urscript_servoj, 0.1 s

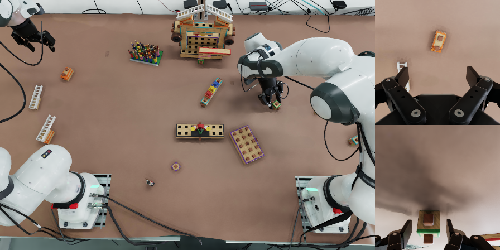R joints 39 44 -14 -99 0 97 -14, 414 -364 23, -56 -45 -70, 63 -78 -1, 56. L joints 57 24 -44 -105 19 117 5, 582 708 208, -7 0 -100, -1 -100 0, 88. Camera -49 58 1044, 33 1 -95, 1 -100 -1
servoj([0.6777, 0.7691, -0.2458, -1.7197, -0.0078, 1.6910, -0.2467]) # right
rq_move(95) # right
servoj([0.9924, 0.4224, -0.7626, -1.8250, 0.3371, 2.0355, 0.0956]) # left
rq_move(3) # left

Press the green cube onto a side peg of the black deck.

servoj([0.6805, 0.7486, -0.2484, -1.7486, -0.0122, 1.7048, -0.2482]) # right
rq_move(96) # right
